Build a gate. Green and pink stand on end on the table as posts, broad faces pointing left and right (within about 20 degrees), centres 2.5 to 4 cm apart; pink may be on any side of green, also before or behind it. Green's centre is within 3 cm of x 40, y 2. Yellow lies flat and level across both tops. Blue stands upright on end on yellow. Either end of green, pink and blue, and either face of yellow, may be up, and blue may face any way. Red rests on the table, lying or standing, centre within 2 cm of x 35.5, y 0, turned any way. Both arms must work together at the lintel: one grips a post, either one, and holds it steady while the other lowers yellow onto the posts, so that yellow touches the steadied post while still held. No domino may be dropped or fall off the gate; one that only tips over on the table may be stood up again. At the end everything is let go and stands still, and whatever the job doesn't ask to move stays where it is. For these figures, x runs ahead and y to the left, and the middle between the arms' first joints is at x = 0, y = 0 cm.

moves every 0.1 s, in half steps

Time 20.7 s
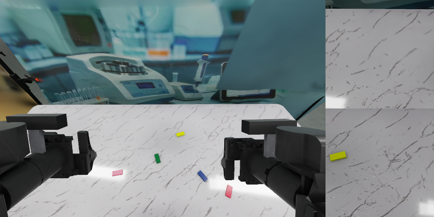C546 R551599289496568573600501504074 L442593292499561579600500501073

R502524489494508502472
R504550478489516502472
R508590458480530506485
R510626443471540507506
R513646433467550508500
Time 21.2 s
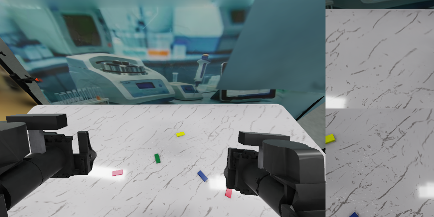C546 R552611283503575567600503492046 L442593292499561579600500501073

R515648432466554506500
R517640436468556507500
R517634440473558506500
R515618451477550506500
R510606457479544505500
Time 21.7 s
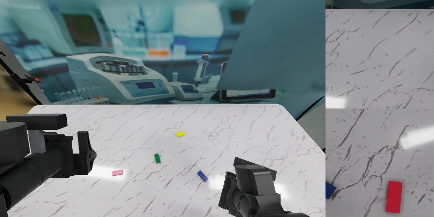C546 R554637271517587546592502461045 L442593292499561579600500501073

R506566474487530502500
R505536489494518499500
R503518498499510498500
R502516496497506499500
R502518492494502499500
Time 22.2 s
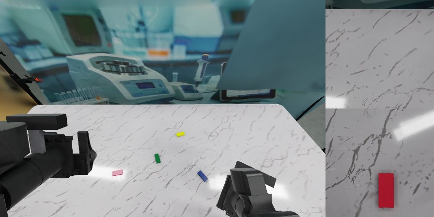C546 R555641270520588543588503452045 L442593292499561579600500501073

R502518489493502497500
R502518489493502497500
R502514489
R502508492
R501502497
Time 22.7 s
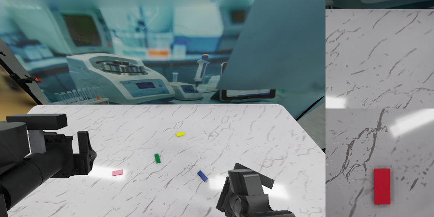C546 R555643268522589541587501451045 L442593292499561579600500501073

hold
hold
R512502518
R523504538
R537504562500498500500
R545496588506494501500
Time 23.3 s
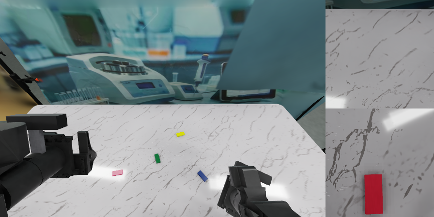C546 R559647271524591535586497449045 L442593292499561579600500501073

R537496591511492502500
R528502580514490503500
R511512553511490502500
R505520535508492502500
R501522526508494502500
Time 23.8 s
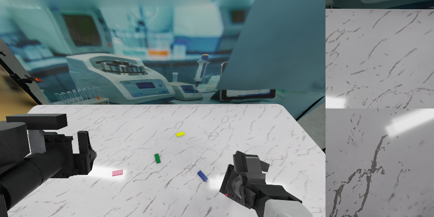C546 R563650281523589539587499451045 L442593292499561579600500501073

R501526519507494503500
R500526510504494502500
R501520509502496503500
R502510511
R501502512
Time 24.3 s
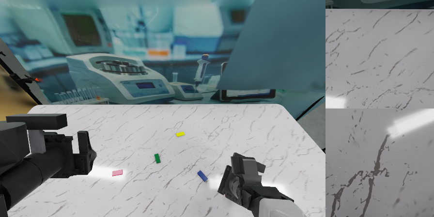C546 R563654281522589539587499452045 L442593292499561579600500501073

R501502509
R501502509
R501502509
R501502509
R501502509
R501500509
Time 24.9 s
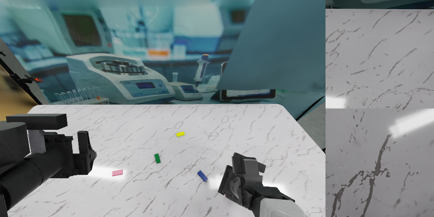C546 R563654281521589539588500453045 L442593292499561579600500501073

R501500509
R501500509
R500500507
R500500507
R500500507
R500500507504500499464
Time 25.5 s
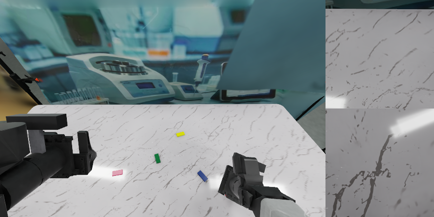C546 R563654282520589540588501453039 L442593292499561579600500501073

R500500507504500499464
R502500503502500499477
R500500500500500500494
R500500500500502500494
R500500500500502500494
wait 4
R500496500
R499492498
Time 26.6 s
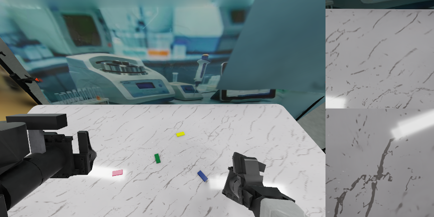C546 R563654282521589541588501453016 L442593292499561579600500501073

R499478496
R498462494
R485444496
R469426497
R430420504
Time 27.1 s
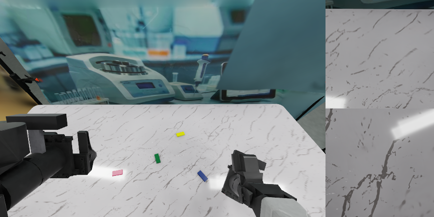C546 R561650284521589541588502453016 L442593292499561579600500501073

R399426503
R372446500
R366460494493506500490
R366478494489510498490
R370488494488514496490
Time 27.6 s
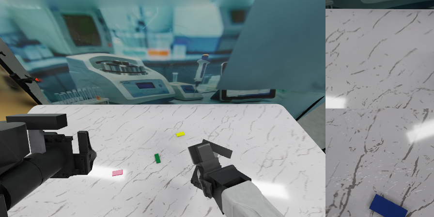C546 R531642289517588544591504458016 L442593292499561579600500501073

R380492494489514495490
R387490494492514496490
R405490495494514494490
R415490495494512494490
R429494495496510493490
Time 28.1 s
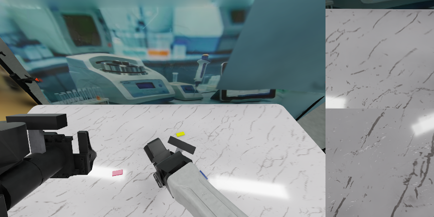C546 R505644292517589542589504455016 L442593292499561579600501501073

R439498493496508493490
R462504490496506493490
R476510490494506492490
R495514489494504492490
R503516491496504493490
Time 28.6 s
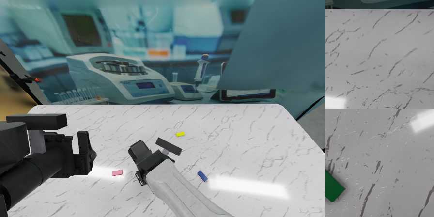C546 R496649292519590540588502452016 L442593292499561579600501501073

R508516490498502494490
R506518491
R508522490498498494490
R508522490497498495490
R506512491497498495490
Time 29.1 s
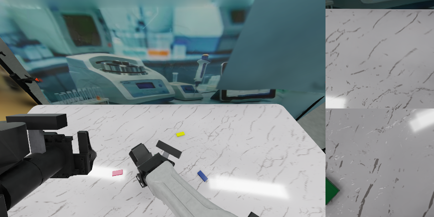C546 R496653292520589540587502451016 L442593292499561579600501501073

R506502491497498495490
R506496491
R507494488497498495490
R507494488497498495490
R507494488497498495490
R507494488497498495490
R508494490
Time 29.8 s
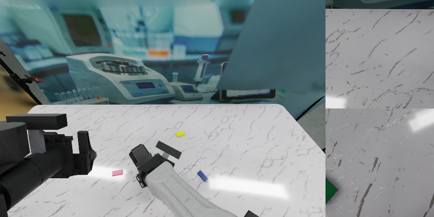C546 R497654292520590539587501451016 L442593292499561579600501501073

R506494491
R505494497
R502494499
R499494503
R498494504
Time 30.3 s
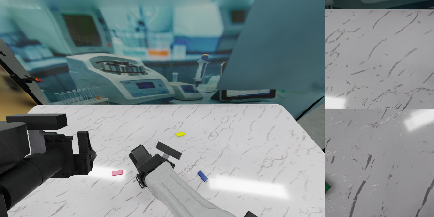C546 R497654291522590538588499452016 L442593292499561579600501501073

R498494504
R497494502
R497494502
R497494502
R498494504
R498494504
R498498501
R498500501
R498504501
R498506501
R498506501500500500527
R500506500500500500527
R500504500500500500523
hold
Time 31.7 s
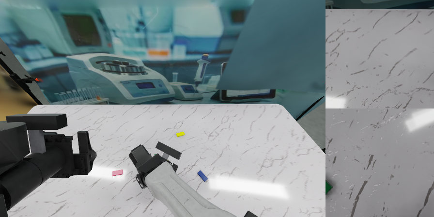C546 R497654291522590539588499452043 L442593292499561579600501501073

R500494500
R500484500
R504462499
R507442500502498499500
R529422504509490499500
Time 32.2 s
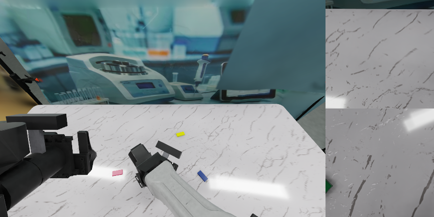C546 R498650290522590539588499453042 L442593292499561579600501501073

R552412509516482499500
R592418508524468496500 L522518500503496501473
R624434512529460493500 L542536501504494499473
R640446521534452489500 L575568500507488500486
R633446533537444490500 L590588502509482499507
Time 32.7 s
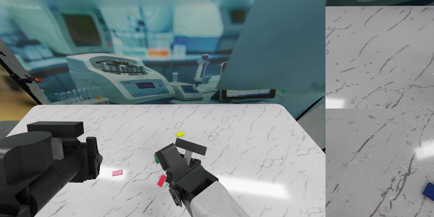C546 R519635289515582555595503470042 L451600291499560580600501500047

R621442539540438492500 L598596506514474500500
R613436539543432493500 L595592513519468499500
R607438536543430493500 L594586521525464498500
R600440534542428491500 L592590525525462498500
R578452529536434493500 L592594522525460498500
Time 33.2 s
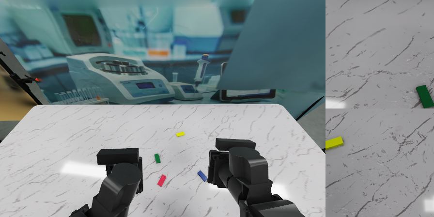C546 R547623294498566575600503500042 L475621290491556582600504508045

R556462522529440493500 L596592520525462495500
R516482513518452495500 L594588518527462494500
R489494505509464499500 L592586515527464494500
R478502500504476502500 L578570515524468493500
R484506498502486503500 L571546519525472490500
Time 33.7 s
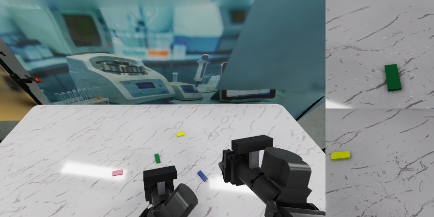C546 R553619296484558580598499520042 L495643290477549584597506523045

R490506500501492502500 L541512521522478490500
R494508499501494502500 L518496517518484490500
R496506498 L502494511511490495500
R499504498 L499498506508492497500
L501502504504496499500
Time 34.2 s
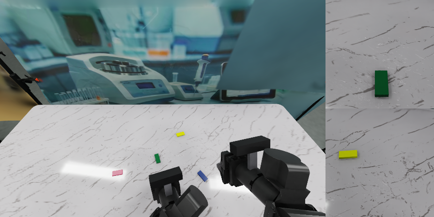C546 R552620296481558579597500524042 L498643292473543586595500530045

L499502503
L501504502
L503506501
L502506499
L502504499
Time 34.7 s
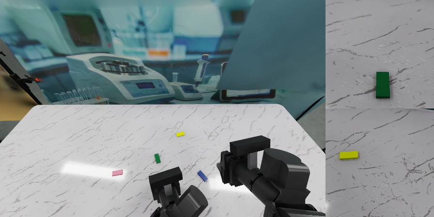C546 R552620296480558579597500524042 L498643292472542586595500531045

hold
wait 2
L494492523
L487484545
L477482581
L468486606
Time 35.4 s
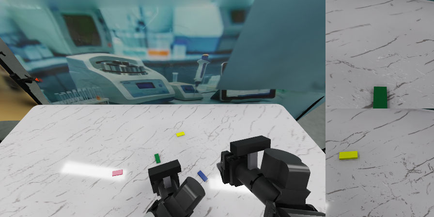C546 R552620296481558579597500524042 L496641300471541586595499533045

L467504609
L475520599495506503500
L488534568495510503500
L497542546495510503500
L501544523497510502500
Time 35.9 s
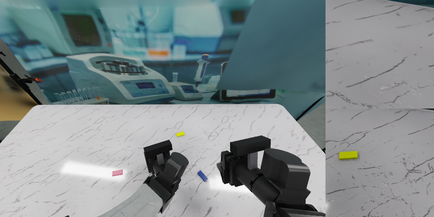C546 R552620296481558579597500524042 L491645315469541586594500534045

L505542514497508499500
L501538509499506498500
L497538507
L494536502
L489538498
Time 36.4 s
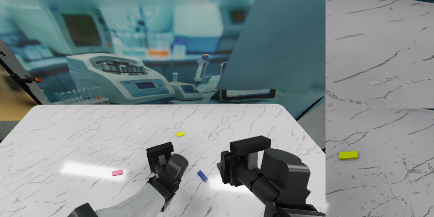C546 R552620296481558579597500524042 L493650317471540587595499532045

L488530496494504502500
L487526495494504502500
L487520495494502502500
L486522493492502503500
L486522493493502504500
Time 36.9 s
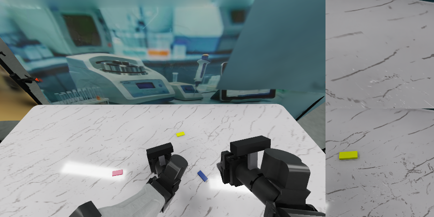C546 R552620296481558579597500524042 L493651317472540587595498532045

L486522493492502503500
L486520493493502504500
L492514496495502503500
L498508497
hold
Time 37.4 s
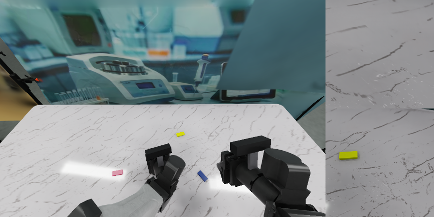C546 R552620296481558579597500524042 L491653317472542586595500531045

hold
hold
L502500499500500500465
L502500499500500500465
L499500498500500500477
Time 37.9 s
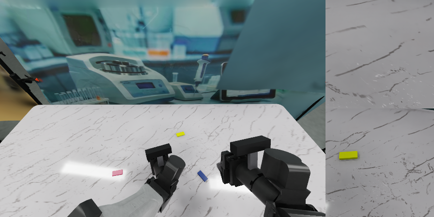C546 R552620296481558579597500524042 L492653317472542587595500531016

L499500498500500500494
L499500498500500500494
L499500498500500500494
L499500498
L499498498
L499492498
L499484498
L499468498
L499450498497498499490
L498434497493494493490
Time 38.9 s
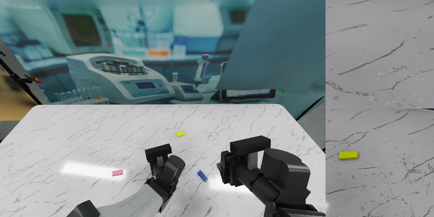C546 R552620296481558579597500524042 L491653316471543585595503531016

L500418500493490486490
L505414504489482469490
L504422502483474461490
L498442494474466450490
L495460482466462446490
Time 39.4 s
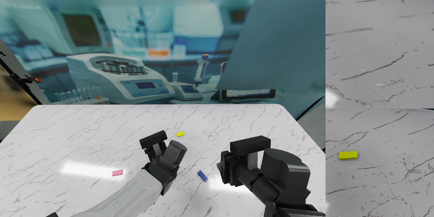C546 R552620296481558579597500524042 L492643317471557577590489542016

L491472470459458443490
L494476466455458441490
L498480465454456439490
L503488464454456439490
L503498462451456442490
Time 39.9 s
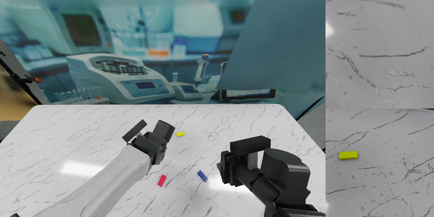C546 R552620296481558579597500524042 L490638315480582554569473567016

L506506459448458441490
L509502463450458440490
L511496466451458439490
L514490471454458439490
L518486476457458440490
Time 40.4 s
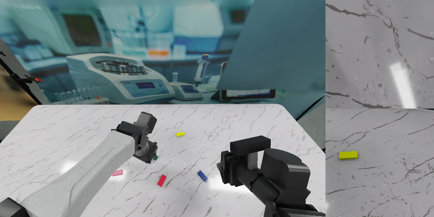C546 R552620296481558579597500524042 L489640310501597524539478589016

L518486480461460442490
L520486484463462445490
L519486489468466449490
L518490490470470455490
L515496490473474460490
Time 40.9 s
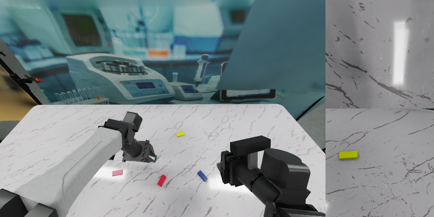C546 R552620296481558579597500524042 L490639307527596507513489599016

L512502489475476466490
L510510491479482473490
L509514499485484478490
L506520506493490486490
L505524511499492491490
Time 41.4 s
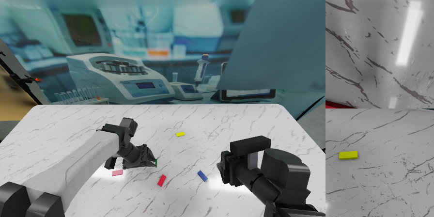C546 R552620296481558579597500524042 L491643303539592498504501600016

L503526515501494494490
L502528518505496497490
L501526519505496497490
L500522517505496497490
L500512517505496497490
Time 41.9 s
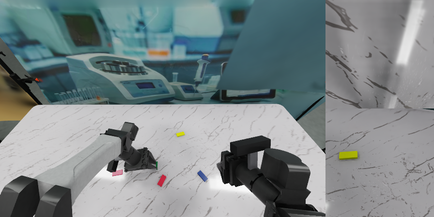C546 R552620296481558579597500524042 L492649303541591497503502600016

L500502517504496499490
L500498517504496499490
L498496516
L498496516
L498496516
L497496514
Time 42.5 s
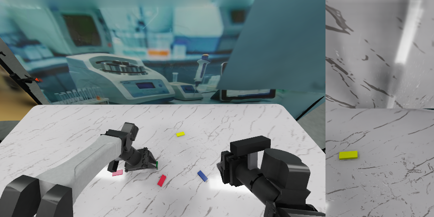C546 R552620296481558579597500524042 L492649304541591498502501600016

L499496513
L498496511
L500496510
L500496507
hold
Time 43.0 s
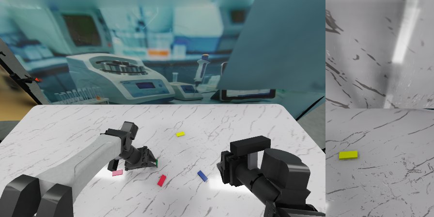C546 R552620296481558579597500524042 L492649306541591500501499600016

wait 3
L499506498
L499510498
L500514500
L499516498
L501516497
L499512496
